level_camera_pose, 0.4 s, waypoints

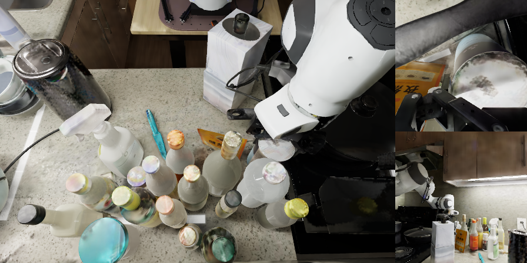R 183 478 196, 0 100 0, 93 0 -35, 88. Camera 592, 0 90 45, 100 0 0
R546620299500600500593500465088

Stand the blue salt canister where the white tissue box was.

R546620299500600500594500466088
